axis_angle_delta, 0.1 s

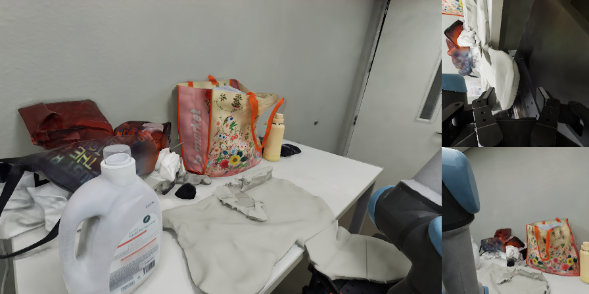R 29 -239 7, 69 64 -34, -25 -23 -94, 56. Camera 27 569 446, 74 -59 -32, -60 -80 8

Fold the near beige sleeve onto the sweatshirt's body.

position: 0.8 1.1 -1.2; rotation: 0.61 -0.79 0.00 3.0
